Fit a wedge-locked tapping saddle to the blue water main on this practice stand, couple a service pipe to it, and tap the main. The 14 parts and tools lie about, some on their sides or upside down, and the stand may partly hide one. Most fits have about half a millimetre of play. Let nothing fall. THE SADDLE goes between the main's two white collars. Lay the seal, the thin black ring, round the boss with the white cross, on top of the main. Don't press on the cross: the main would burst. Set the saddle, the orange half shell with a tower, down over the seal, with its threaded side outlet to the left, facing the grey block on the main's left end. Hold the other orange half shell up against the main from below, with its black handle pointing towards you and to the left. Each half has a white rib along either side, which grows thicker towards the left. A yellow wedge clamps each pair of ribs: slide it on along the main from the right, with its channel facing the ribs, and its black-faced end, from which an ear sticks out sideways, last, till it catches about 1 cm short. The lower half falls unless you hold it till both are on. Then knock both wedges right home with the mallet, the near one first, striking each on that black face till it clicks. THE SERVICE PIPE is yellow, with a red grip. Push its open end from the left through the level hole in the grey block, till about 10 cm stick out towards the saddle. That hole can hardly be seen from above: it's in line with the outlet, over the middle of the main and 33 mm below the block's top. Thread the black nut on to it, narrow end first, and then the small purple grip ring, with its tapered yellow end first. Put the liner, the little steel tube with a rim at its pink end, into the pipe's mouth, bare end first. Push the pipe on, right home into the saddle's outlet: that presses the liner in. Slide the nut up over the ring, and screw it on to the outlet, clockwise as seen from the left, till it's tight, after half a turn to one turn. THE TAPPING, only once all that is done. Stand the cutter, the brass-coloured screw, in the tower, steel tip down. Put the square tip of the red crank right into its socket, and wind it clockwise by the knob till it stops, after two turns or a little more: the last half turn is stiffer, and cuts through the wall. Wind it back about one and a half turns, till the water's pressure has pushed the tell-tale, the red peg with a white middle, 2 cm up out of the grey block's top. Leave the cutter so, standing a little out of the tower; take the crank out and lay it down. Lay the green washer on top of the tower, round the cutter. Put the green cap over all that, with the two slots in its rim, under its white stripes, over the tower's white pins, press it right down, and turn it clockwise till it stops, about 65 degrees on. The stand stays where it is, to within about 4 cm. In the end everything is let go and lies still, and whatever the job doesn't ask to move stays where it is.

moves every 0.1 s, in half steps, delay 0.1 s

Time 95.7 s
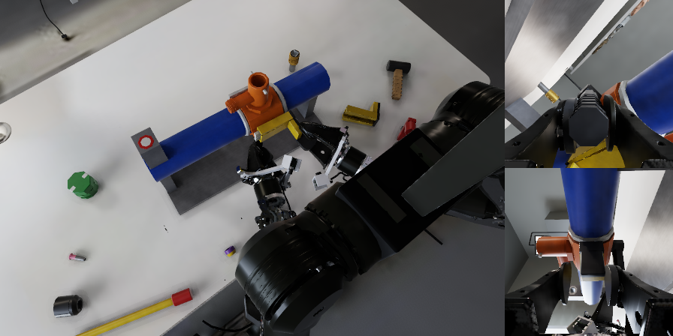C569 R527676342414497551496600499042e614652291 L502692338477518596429429497024e514668239

R573508519462536512500 L500496503
R560508537455542514500 L500496503
R550508544455544517500 L500496503
R547508547457542518500 L500496503
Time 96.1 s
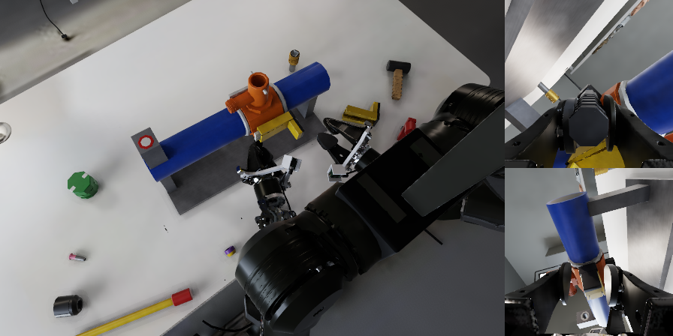C569 R542678349431509572482594471042e618647287 L502692338477518596429429497024e514668239

R546510546455544517500 L500496503
R546508549457544515500 L500496503
R542506548457544518500 L500496503
R542506551457546518500 L500496503
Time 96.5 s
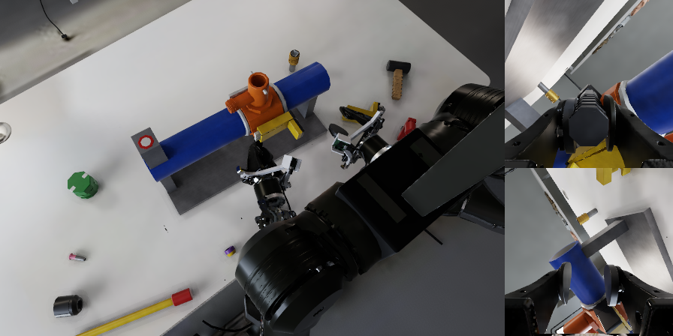C569 R552684357454532583461577449042e617648286 L502692338477518596429429497024e514668239

R539504551460546518500 L500496503
R538504553461546519500 L500496503
R539506551460546518500 L500496503
R540506550460546518500 L500496503
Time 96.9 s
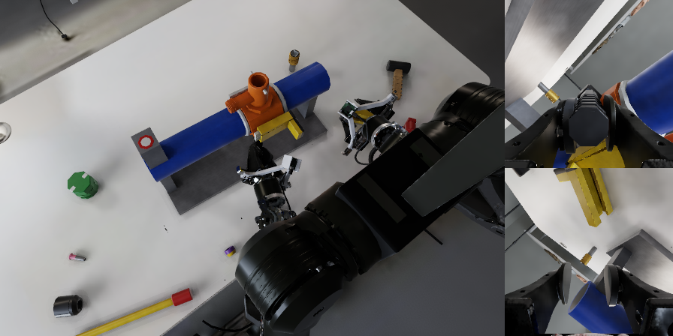C569 R562689364478557579437554444042e612653290 L502692338477518596429429497024e514668239

R540506550460548518500 L500496503
R540510550460548518500 L500496503
R540512550458546516500 L500496503
R543510546458546514500 L500496503
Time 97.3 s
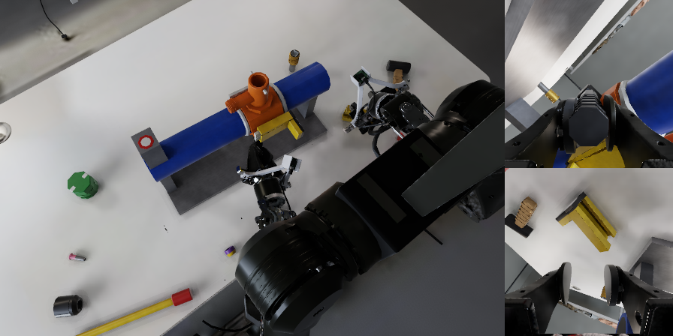C569 R571694370494580560415528455042e605658300 L502692338477518596429429497024e514668239

R544506545459546512500 L500496503
R542506541459546512500 L500496503
R539508534459548512500e549450606 L500496503
R537510527459548512500e570426607 L500496503
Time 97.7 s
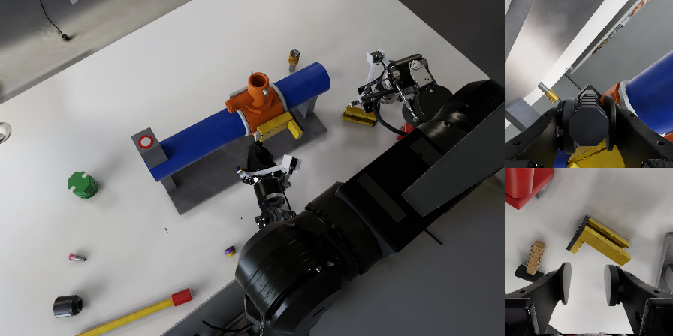C569 R577697373500594534403509476042e603658313 L502692338477518596429429497024e514668239

R552510521459544502500 L500496503
R541510518461546506500 L500496503
R522508511468540509500 L500496503
R515508506474534508500 L500496503
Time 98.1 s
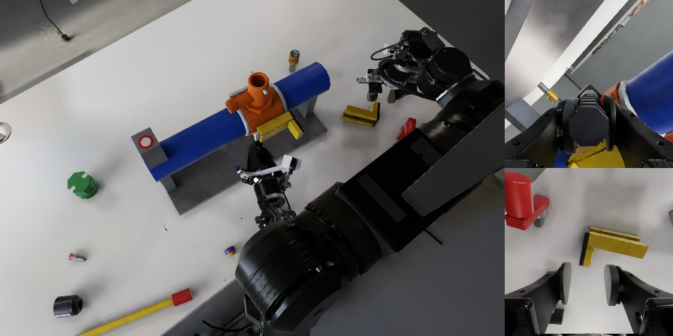C569 R584701374499600502401498510042e611647329 L502692338477518596429429497024e514668239

R508504503480524507500 L500496503
R503502502485518507500 L500496503
R500500503493510502500 L500496503
L500496503
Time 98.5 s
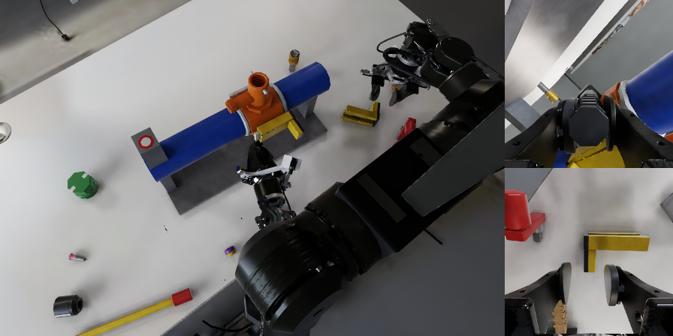C569 R585702373494599491403497524042e612645333 L502692338477518596429429497024e514668239

L500496503
L500496503
L500496503
L500496503
L500496503
L500496503
R497514498 L500496503
R495530494 L500496503
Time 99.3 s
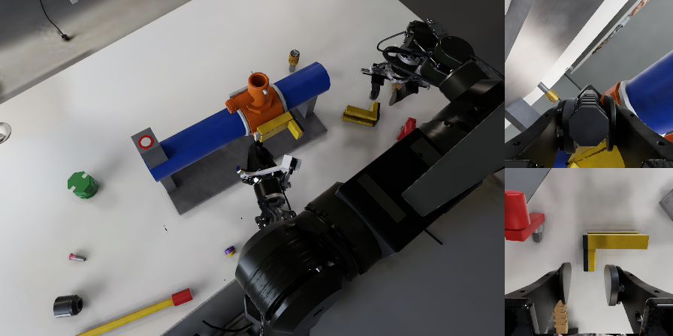C569 R585702374494599491403497524042e611645333 L502692338477518596429429497024e514668239

R493544492 L500496503
R487552491e488508503 L500496503
R489544494e492502507 L500496503
R497532498 L500496503
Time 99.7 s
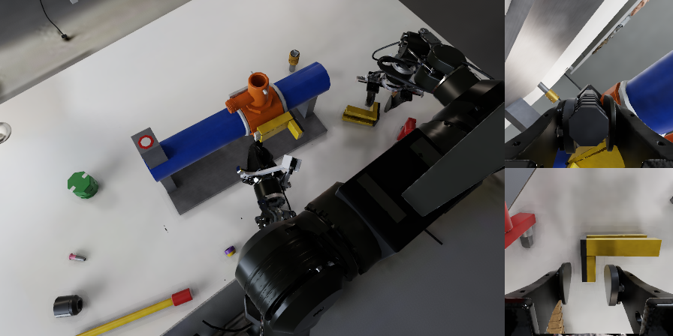C569 R584710372494599491403497524042e610646333 L502692338477518596429429497024e514668239

R499516504 L500496503
R498506503 L500496503
R494502501502498501465 L500496503
R494502501502498501465 L500496503
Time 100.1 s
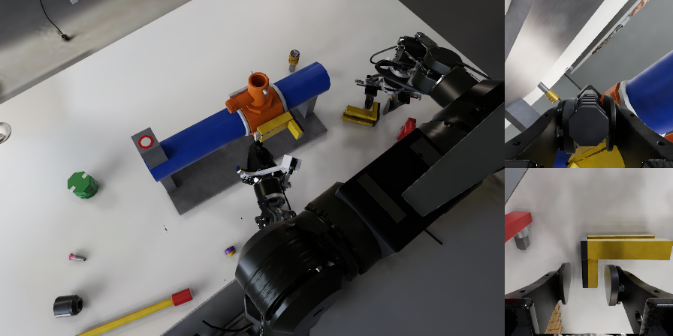C569 R585713373495599491403497525029e609646334 L502692338477518596429429497024e514668239

R496502499502498501479 L500496503
R496502499502498501491e505494504 L500496503
R498504499502500501490e505494504 L500496503
R501502498500498500490 L500496503
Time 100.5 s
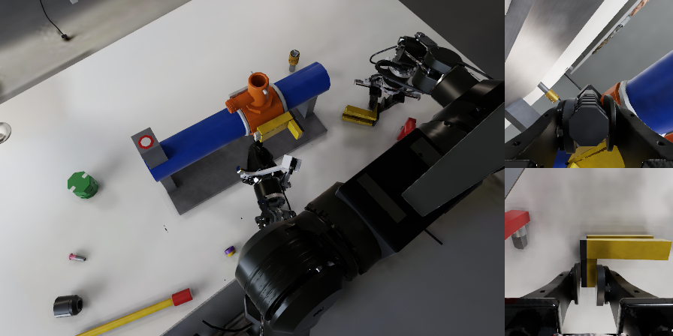C569 R584713373494599492403496524018e609646334 L502692338477518596429429497024e514668239

L500496503
L500496503
L500496503
L500496503
R502478501 L500496503
R505454506504500498490 L500496503
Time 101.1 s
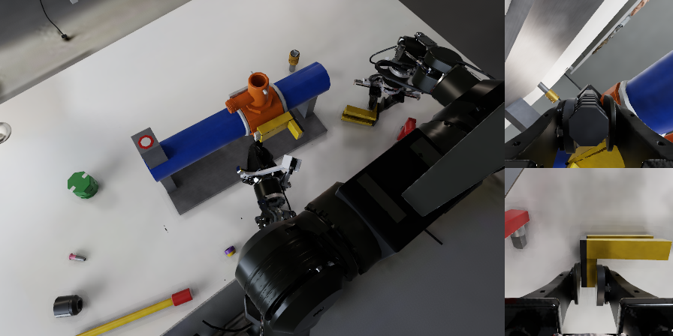C569 R583712373494599492403496523018e609645335 L502692338477518596429429497024e514668239

R483436533506490502490 L500496503
R466430557508482503490 L500496503
R427448585512474504490 L500496503
R402466602516470505490e417478585 L500496503
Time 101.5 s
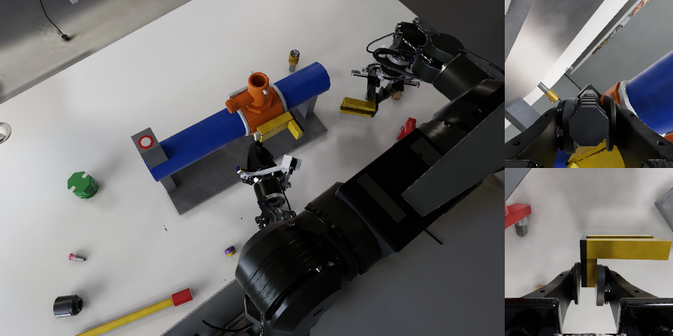C569 R579704378495600493401496514018e608642339 L502692338477518596429429497024e514668239

R382468599515468503490e399472587 L500496503
R376456595514466501490 L500496503
R373440588517466497490 L500496503
R367430573515464496490 L500496503
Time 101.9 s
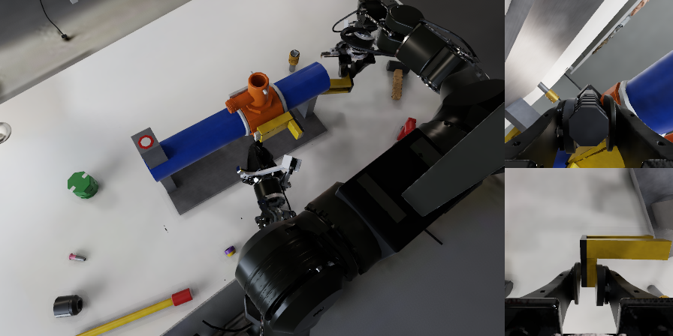C569 R559699397500600501401500488018e588637354 L502692338477518596429429497024e514668239

R371418547512460497490 L500496503
R379406530512458494490 L500496503
R398402507507460490490e431434533 L500496503
R412402492503462490490e447408535 L500496503
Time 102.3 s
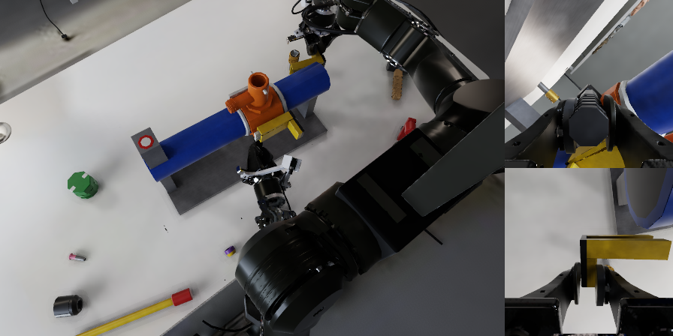C569 R540686402504600506407506464018e572630361 L502692338477518596429429497024e514668239

R425432470496474495490 L500496503
R431458459496484502490 L500496503
R448492456494494505490 L500496503
R472512464 L500496503
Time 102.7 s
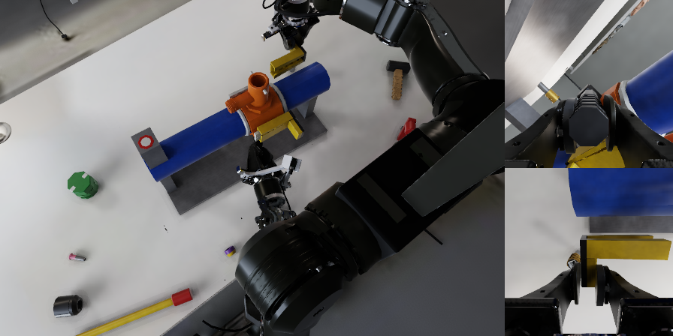C569 R524676394505600505415507448018e564619365 L502692338477518596429429497024e514668239

R490512480 L500496503
R500508490 L500496503
L500496503
L500496503
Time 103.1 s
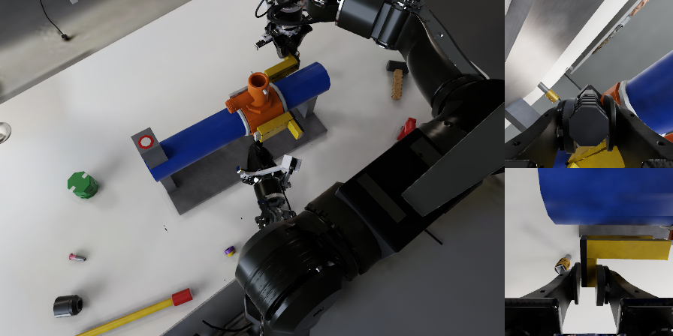C569 R523678392505600504415506448018e563620364 L502692338477518596429429497024e514668239

L500496503
L500496503
L500496503
L500496503
R494500495494504498490 L500496503
R486502492488504496490 L500496503
R483502490487502498490 L500496503
R476496489492498501490 L500496503
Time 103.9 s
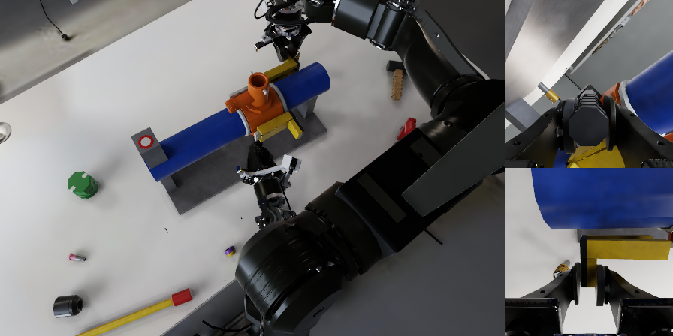C569 R522680390507600497413504450018e561620364 L502692338477518596429429497024e514668239

R482498491 L500496503
R487502491 L500496503
R492504491 L500496503
R495506494 L500496503
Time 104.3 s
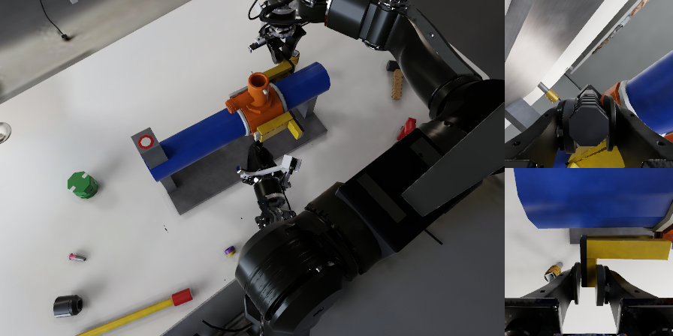C569 R519679389506600495413503450018e558620364 L502692338477518596429429497024e514668239

R496508495 L500496503
R496508495 L500496503
R492500494 L500496503
R486494492 L500496503
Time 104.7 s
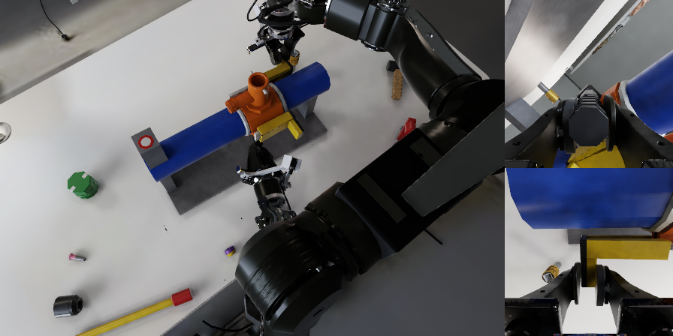C569 R519680388506600496413503450018e558620364 L502692338477518596429429497024e514668239

R488494493 L500496503
R494496498 L500496503
L500496503
L500496503
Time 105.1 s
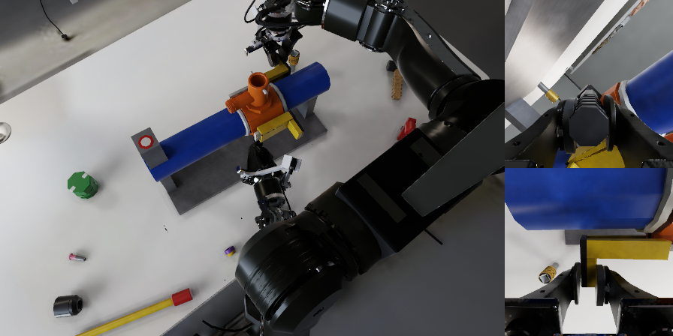C569 R517680387506600495414503450018e557620363 L502692338477518596429429497024e514668239

L500496503
L500496503
L500496503
L500496503
L500496503
R489500492 L500496503
R481502486 L500496503
R468504479 L500496503
R463504475 L500496503
R462502477 L500496503
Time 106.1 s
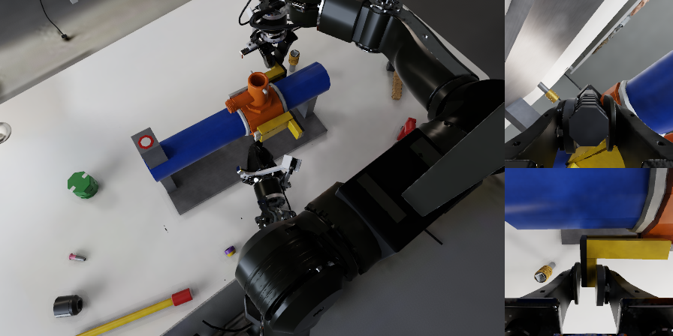C569 R514680385508600496414505450018e553620362 L502692338477518596429429497024e514668239

R456500475 L500496503
R455500474 L500496503
R454500471 L500496503
R459502475 L500496503
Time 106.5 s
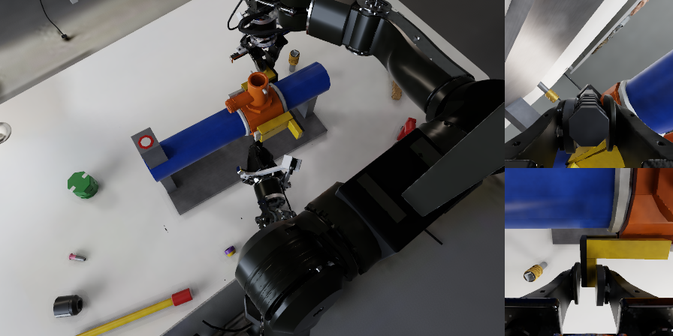C569 R508680382508600496414505449018e549620361 L502692338477518596429429496024e514668239

R465502477 L499496504
R476502485 L500496503
R490502493 L500496503
R497502498 L499496504
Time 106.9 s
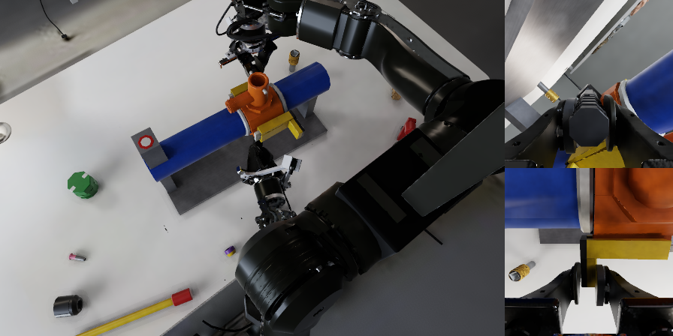C569 R504680379506600496414503449018e545620359 L502692338477518596429429496024e514668239

L500498503
L500496503
L500496503
L500496503
L500498503
R498500499497502500514 L500498503
R498500499498502499514 L500496503
R500500500500500500510 L500496503
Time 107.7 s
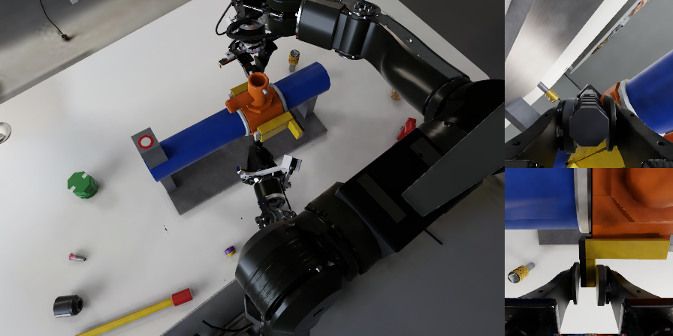C569 R503680378506600494414502450029e545620359 L502692338477518596429429496024e514668239

R504500505 L499496504
R505500506 L500498503
R505500504 L500498503
L500500500499500502490
L498504499
L498504499
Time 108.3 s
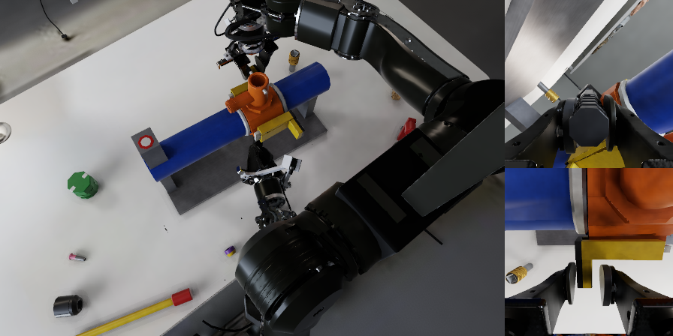C569 R503680378506600495414502450030e545620359 L502692338477518596429429496024e514668239

L498504499
L498504499500500500516e483500500
L497504498500500500516e480500500
L492514494494498501511
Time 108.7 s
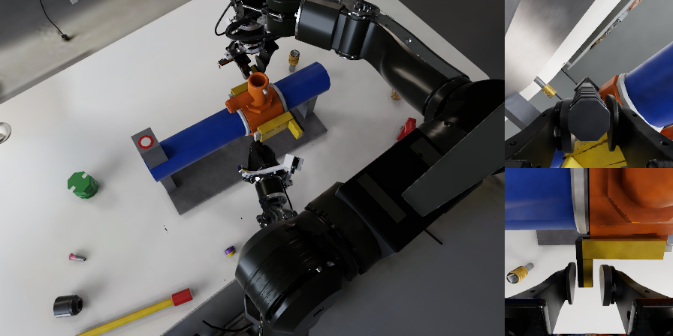C569 R503680378506600495414503450030e545620359 L503688340478511597429430492036e513668239

L492532484487498501500
L495530486488498499500
L495526486491498498500
L496522489491498498500
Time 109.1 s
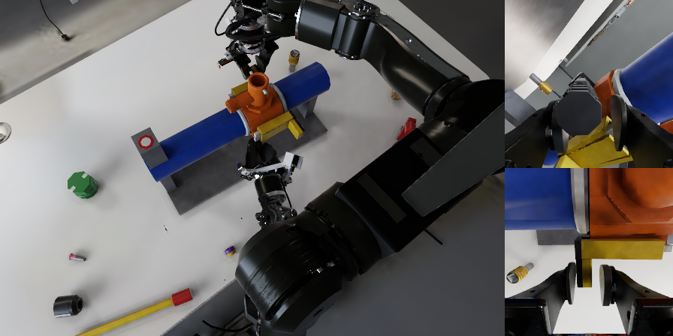C569 R503680378506600495414503450030e545620359 L503689340478513597430429494038e512668240

L498514493
L506500499
L504498501
hold
R501478506503498500500 L508496479
R502456511 L512492457
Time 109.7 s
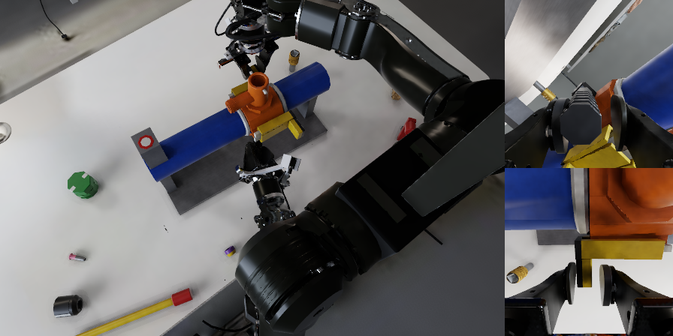C569 R503679378506600495414503449030e547618360 L502690338477515596430429495038e511667237

R520438527511486506511 L509494437
R538430546518476513511 L503494432497498498500
R570456559523466517506 L492494437499496494500
R592484568527458517500 L483494445500494493500
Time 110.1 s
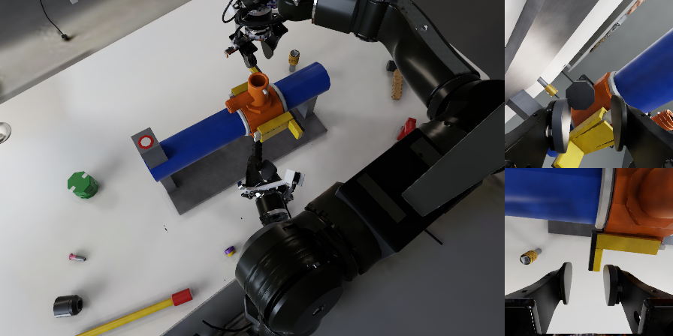C569 R507670383500600503422502438040e555614364 L503689328477516596429430495038e511664229

R603500563528454513500 L472496450500492493500
R610510554527454510500e628524498 L463494453499490492500
R615524540522452507500e626528484 L456488448498488489500
R619538528516450505500 L447482441501486486500
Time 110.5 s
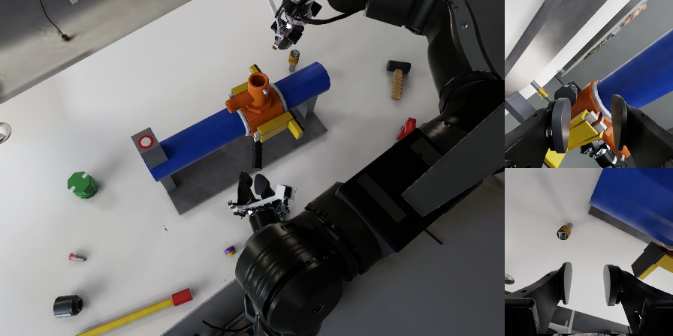C569 R526668397483596522453512413041e580614366 L496687317471519594424436489038e509659220

R628556515514448498500 L424476431503480480500
R631562507514448495500 L403474426503474475500
R628568495513446492500 L391470425503470472500
R624570487513444492500e590506452 L390470426504470471500
